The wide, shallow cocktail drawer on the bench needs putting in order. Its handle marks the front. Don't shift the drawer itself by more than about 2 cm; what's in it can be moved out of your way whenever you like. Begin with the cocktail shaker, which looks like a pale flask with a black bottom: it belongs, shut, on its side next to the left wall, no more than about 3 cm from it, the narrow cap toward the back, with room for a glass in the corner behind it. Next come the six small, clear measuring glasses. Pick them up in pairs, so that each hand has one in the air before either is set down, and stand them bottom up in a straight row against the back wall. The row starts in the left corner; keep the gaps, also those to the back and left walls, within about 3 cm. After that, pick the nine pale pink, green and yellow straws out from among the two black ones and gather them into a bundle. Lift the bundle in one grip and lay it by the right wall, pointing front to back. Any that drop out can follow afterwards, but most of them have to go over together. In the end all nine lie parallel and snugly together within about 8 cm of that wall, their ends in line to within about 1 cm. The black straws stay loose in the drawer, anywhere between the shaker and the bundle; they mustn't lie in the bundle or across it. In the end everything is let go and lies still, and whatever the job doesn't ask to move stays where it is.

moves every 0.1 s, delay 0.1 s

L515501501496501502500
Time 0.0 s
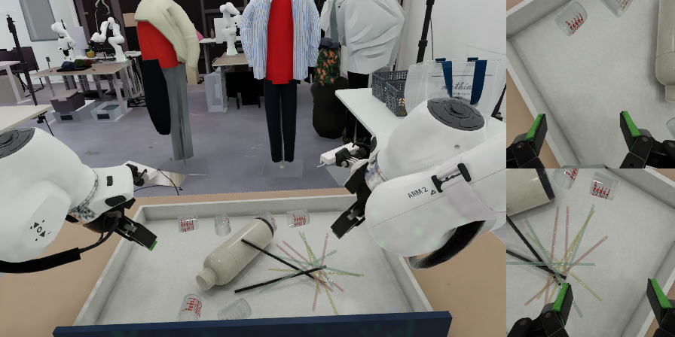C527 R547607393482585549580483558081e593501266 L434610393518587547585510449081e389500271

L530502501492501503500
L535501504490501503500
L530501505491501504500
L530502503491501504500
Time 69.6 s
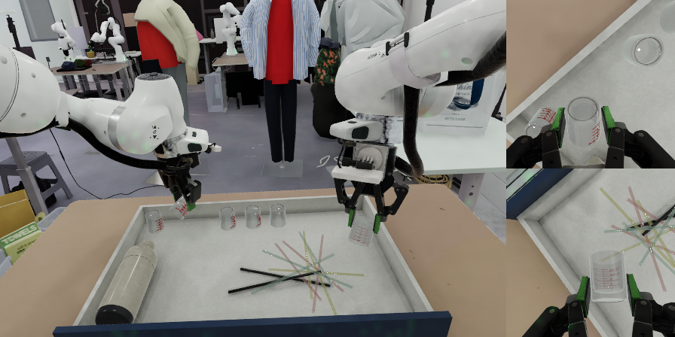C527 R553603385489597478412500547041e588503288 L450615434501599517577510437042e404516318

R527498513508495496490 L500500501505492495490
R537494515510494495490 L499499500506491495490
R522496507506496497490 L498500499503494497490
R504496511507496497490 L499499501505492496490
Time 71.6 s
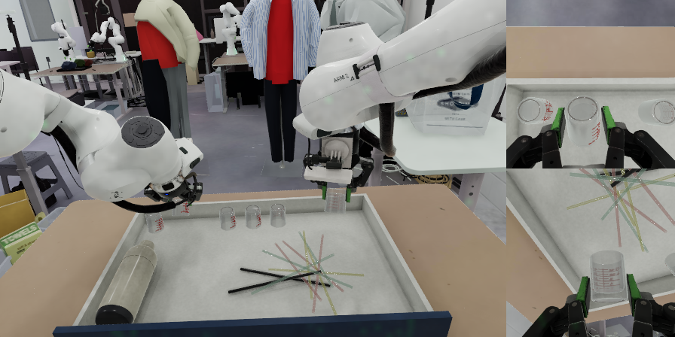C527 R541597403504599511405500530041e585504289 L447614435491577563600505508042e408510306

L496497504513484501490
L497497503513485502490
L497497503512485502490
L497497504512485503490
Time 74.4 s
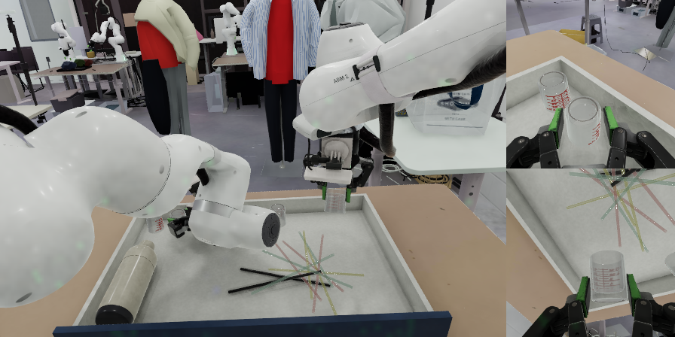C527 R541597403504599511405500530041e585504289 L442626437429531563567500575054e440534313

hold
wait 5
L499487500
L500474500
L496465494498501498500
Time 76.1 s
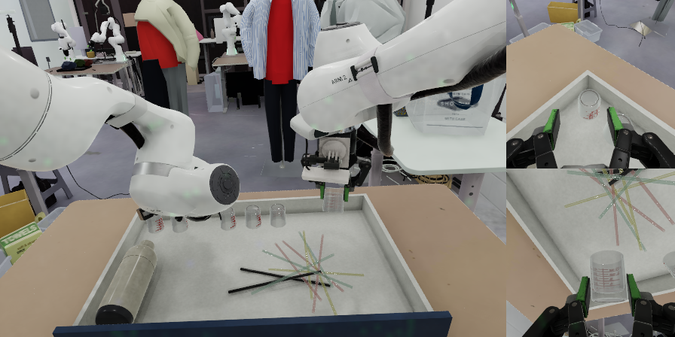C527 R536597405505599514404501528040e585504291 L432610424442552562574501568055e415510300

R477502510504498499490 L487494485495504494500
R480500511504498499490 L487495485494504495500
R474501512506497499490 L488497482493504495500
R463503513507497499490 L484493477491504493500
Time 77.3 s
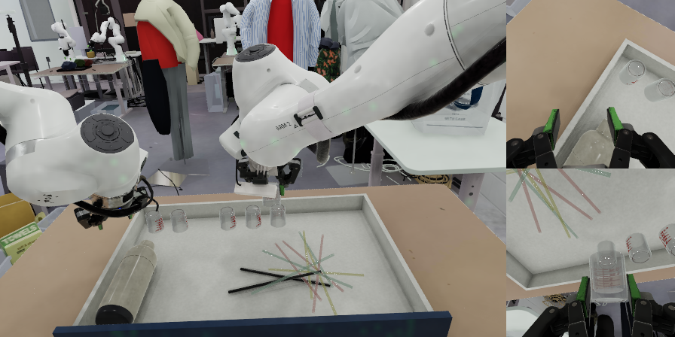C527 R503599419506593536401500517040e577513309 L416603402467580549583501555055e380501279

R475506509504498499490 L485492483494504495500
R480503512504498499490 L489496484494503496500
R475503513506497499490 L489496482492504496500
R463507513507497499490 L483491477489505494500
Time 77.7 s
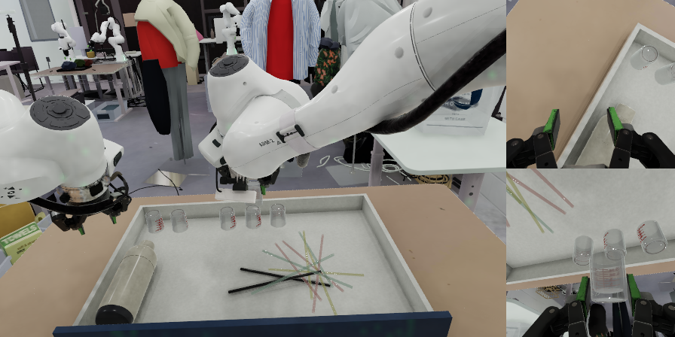C527 R492601424506590543401501513040e573518314 L410601395475587542586501550055e370503272

R476506510504498499490 L486492483493504495500
R480504512504498499490 L496498494497501498500
R475505512505497499490 L502501501
R464511512507497500490 L502500502
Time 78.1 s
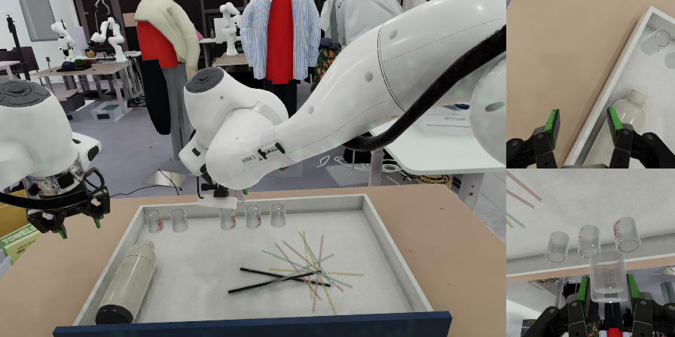C527 R481604428505587549400501510040e567523319 L406600390480591536588500548055e363504267

R476509510504498500490 L500498501
R480506511505498500490
R476507511505497499490
R465514512506497499490
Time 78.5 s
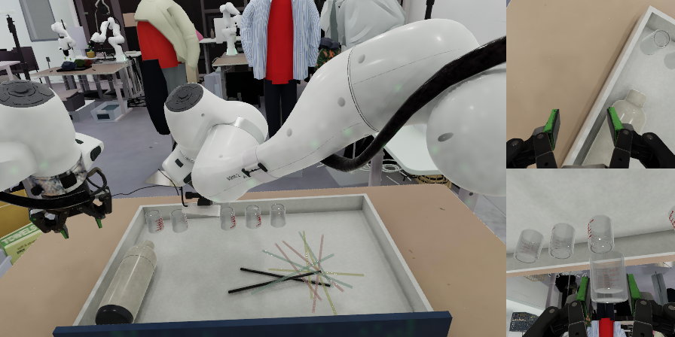C527 R471607432504583555400500506040e560531323 L406599390480591537588500548055e363504268

R475511510504498499490
R483512510504498500490
R484519507504498500490
R485519505503498500490
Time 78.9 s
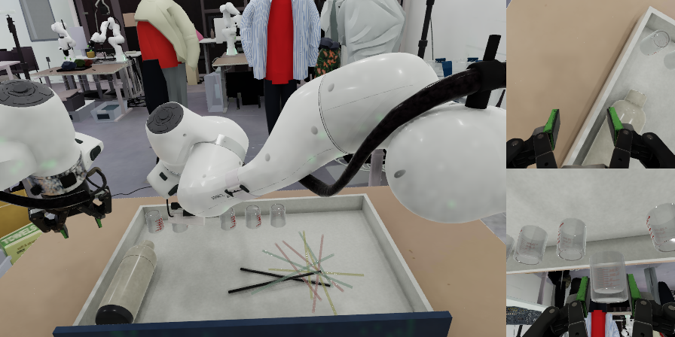C527 R462614436502580560400500504041e554538326 L406599390480591537588500548055e363504268

R492522503
R500519501
R500523499
R498521499
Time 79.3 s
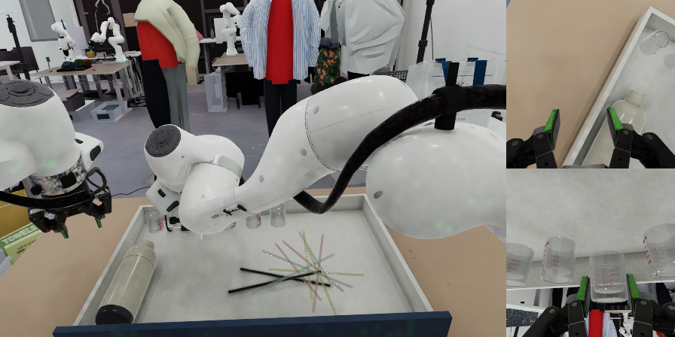C527 R460624436502580560400501503041e551543327 L406599390480591537588500548055e363504268

R498509500
R499505500
R499503500501500500515
R499502500501500500515
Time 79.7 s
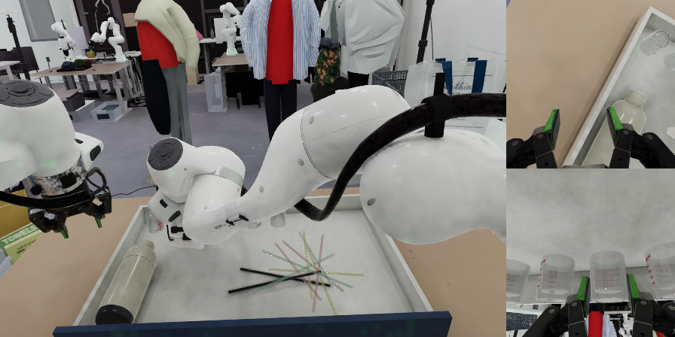C527 R460627437502579561400501503041e551545328 L406599390480591537588500548055e363504268

R499501499500500500515
R499501499500499500508
hold
hold
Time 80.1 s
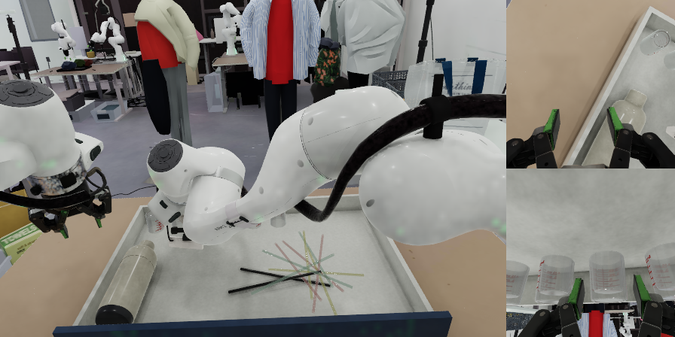C527 R460627437502579561400500503055e551544328 L406599390480591537588500548055e363504268

R500486499
R499472499
R508465493498504499500
R516470487495507499500
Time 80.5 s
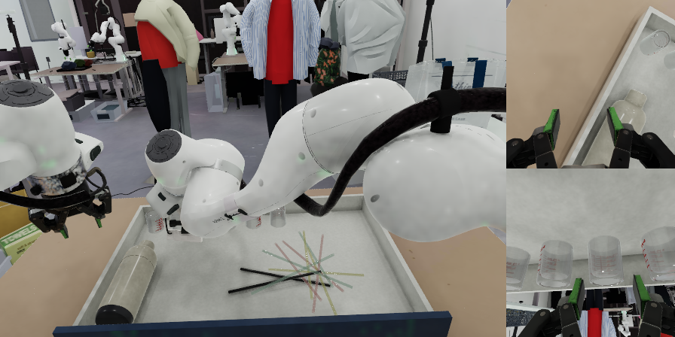C527 R461618436503579561400500505055e552541326 L406599390480591537588500548055e363504268

R512486489496504500500
R516495487496505501500
R524503481494509501500
R528498477493511501500
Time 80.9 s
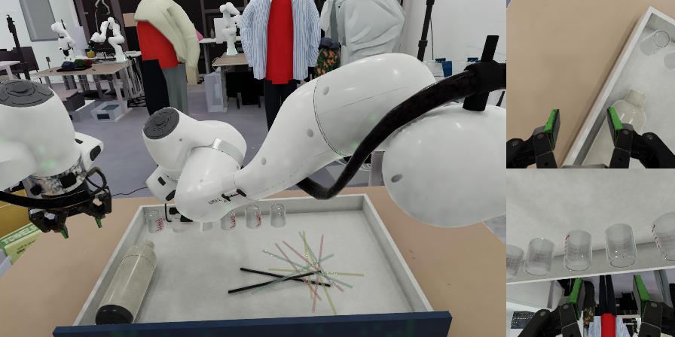C527 R468615431509583554401501516055e555534323 L406599390480591537588500548055e363504268

R528493476493511501500
R528498476492511502500
R527500477492511502500
R527497477493511502500
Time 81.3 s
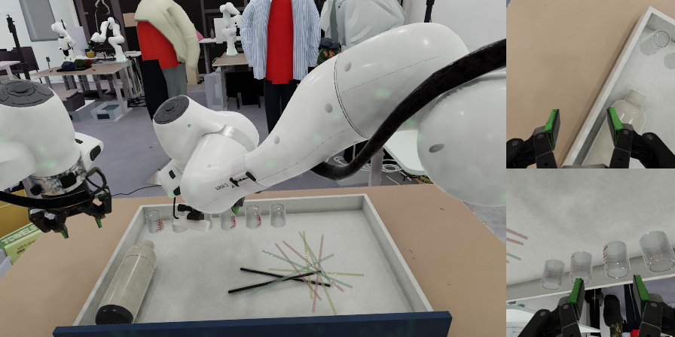C527 R480613422515589543405501532055e560527319 L406599390480591537588500548055e363504268

R528497475493511502500
R527499476494510503500
R528498478494510504500
R527498476494511504500
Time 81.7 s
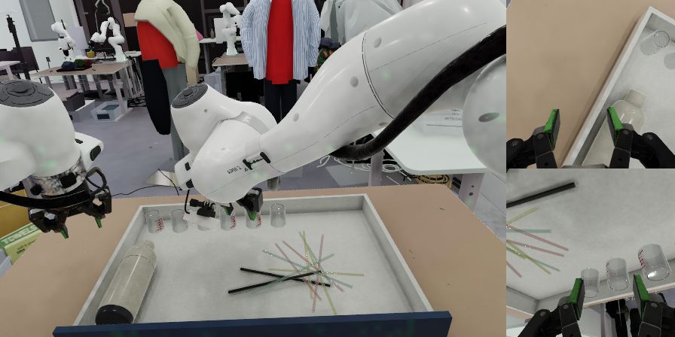C527 R491612413518593532412501547055e566520314 L406599390480591537588500548055e363504268

R526498477493511504500
R527497476494511504500
R527498476494511504500
R527498476494510504500
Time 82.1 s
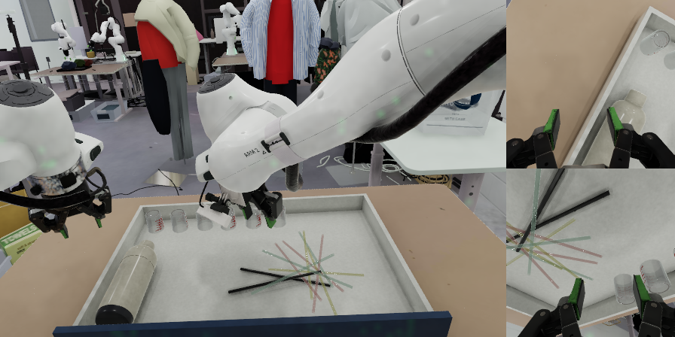C527 R502611403517596521421501561055e572513307 L406599390480591537588500548055e363504268

R526498477495510505500
R527498478495511505500
R527498477495511505500
R525497476495511505500
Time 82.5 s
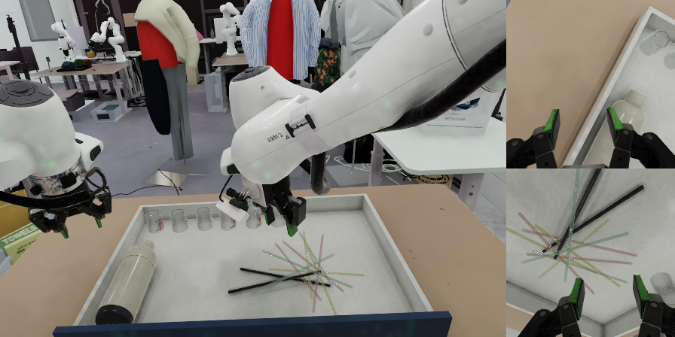C527 R513610394513599511432501573055e578508298 L406599390480591537588500548055e363504268

R526498477496510506500
R525499479496509505500
R516499487498505504500
R511499490498505503500
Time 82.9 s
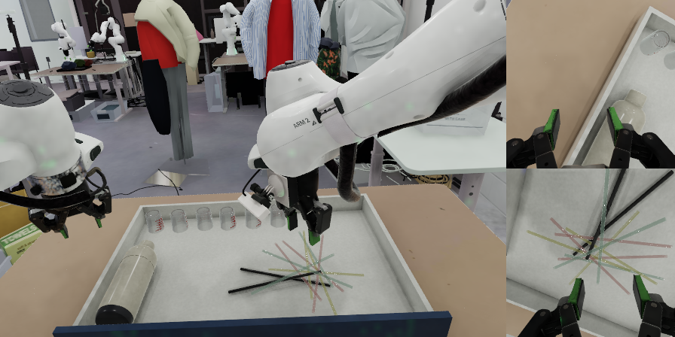C527 R523609387507600504442501581055e582504289 L406599390480591537588500548055e363504268

R510500489498505503500
R514499489498505503500
R510498490499503502500
R508500493499503502500
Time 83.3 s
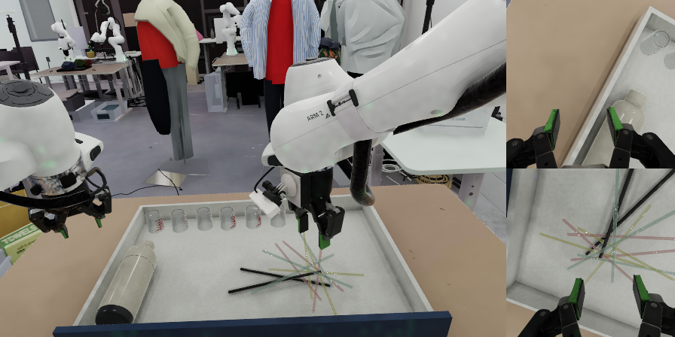C527 R527608383504600501448501585055e583503285 L406599390480591537588500548055e363504268

R506501494
R506500495499502501500
R506500494499502501500
R507500494499503502500
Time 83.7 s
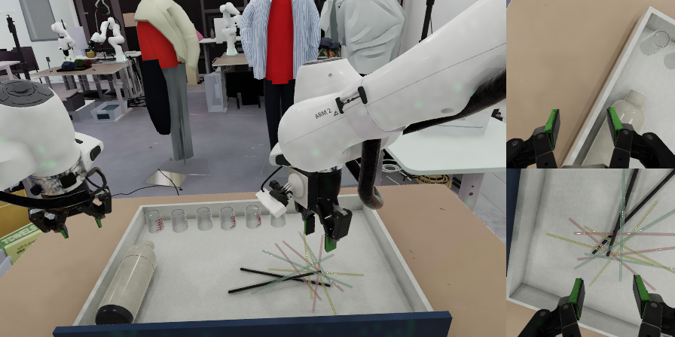C527 R529608381502600500451501587055e584503282 L406599390480591537588500548055e363504268

R506500495
R503500497
hold
hold
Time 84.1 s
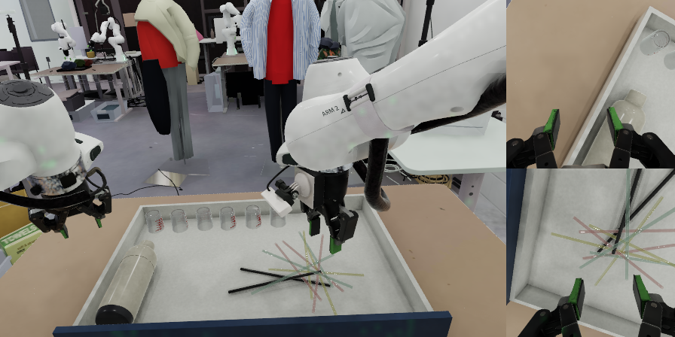C527 R531608380501600500452501588055e584502280 L406599390480591537588500548055e363504268

hold
R495504502500508500460
R490507505500517500460
R487510507500520500462
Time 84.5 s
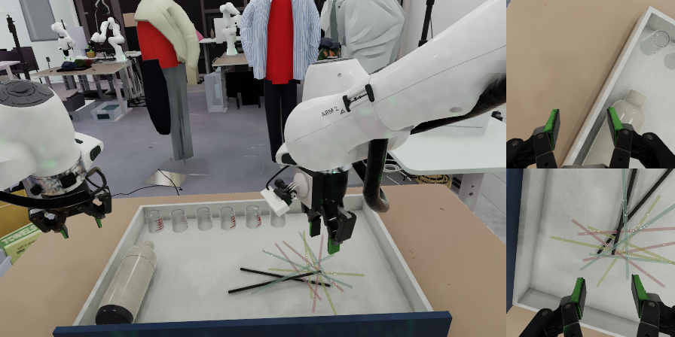C527 R529609380500600499463501593041e584503282 L406599390480591537588500548055e363504268

R488509508500520499472
R490508507500520499483
R488508507500519499492
R488509507501519499500
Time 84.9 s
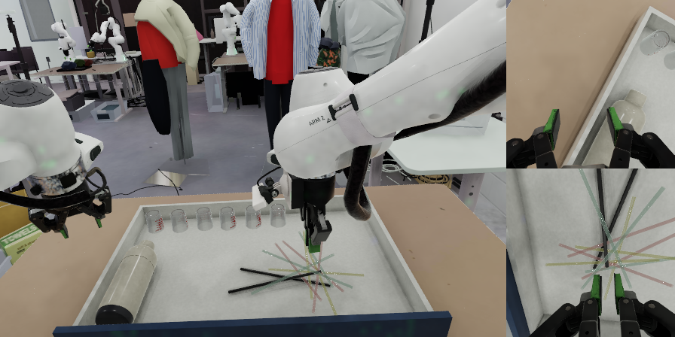C527 R524613383500600499492501600014e583504287 L406599390480591537588500548055e363504268

R488509508501519499500
R488508507500519500500
R489508507500520500500
R490508507500518499500
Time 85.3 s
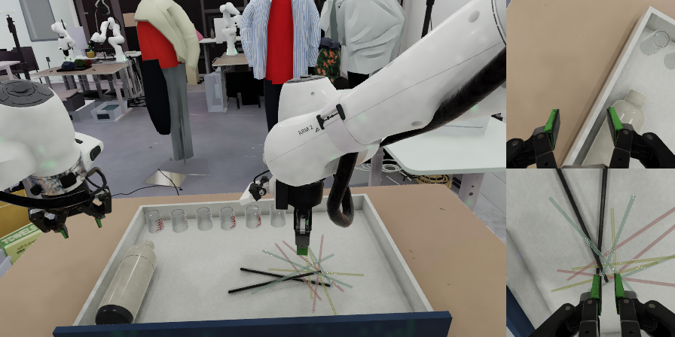C527 R520616386499600499522501598014e581505293 L406599390480591537588500548055e363504268

R491507505500515499500
R492505505500512500500
R497502504501506500500
R497503502501505499500
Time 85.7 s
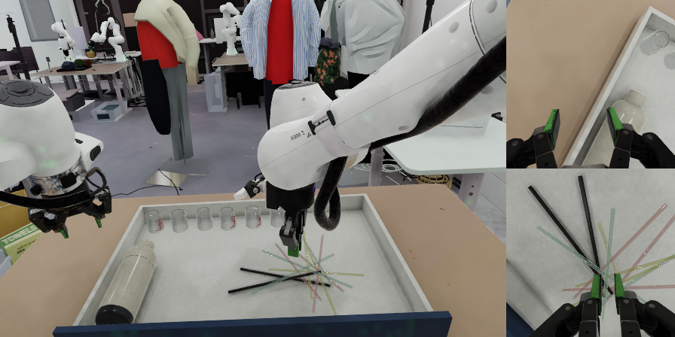C527 R517619387499600499538501593014e580507297 L406599390480591537588500548055e363504268

R496504502500508499500
R495505504500510499500
R494505505500509500500
R496503503500506500500
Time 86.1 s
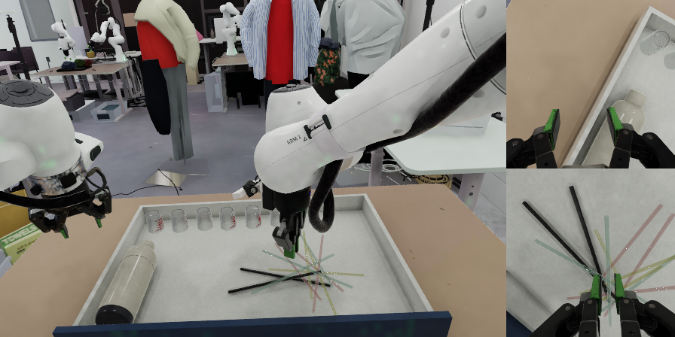C527 R515620388500600499549501587014e580507298 L406599390480591537588500548055e363504268

R498501501
hold
hold
hold
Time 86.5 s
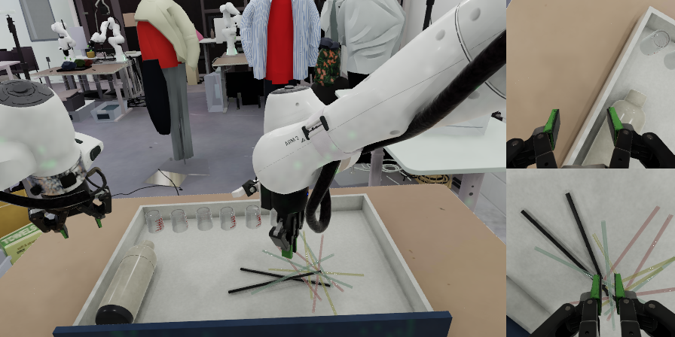C527 R514620389500600499551501586014e579508300 L406599390480591537588500548055e363504268

hold
R500508501
R500516500
R500518501
R500513501
R500506500
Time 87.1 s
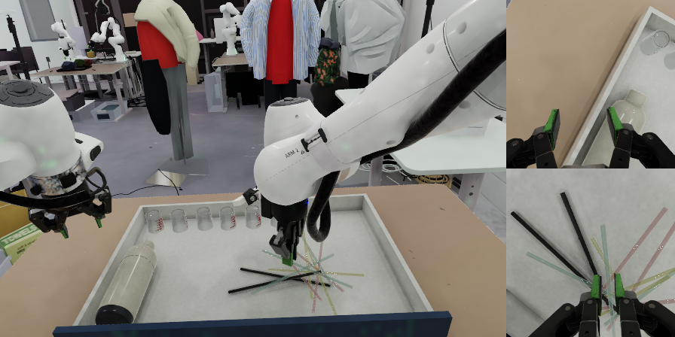C527 R515626389500600498551501586014e579509302 L406599390480591537588500548055e363504268

R500506499
R500505500501500500486
R500503501501500500486
R500500500500500500489
